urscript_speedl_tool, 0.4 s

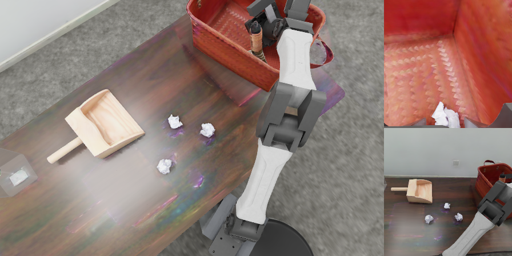R 231 723 503, -30 70 65, 79 -20 58, 57. Camera 757, 0 97 25, 100 0 0

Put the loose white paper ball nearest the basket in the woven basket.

speedl(in_tool([0.029, 0.015, -0.072, 0.01, -0.01, 0.00]), a=5)
rq_move(67)
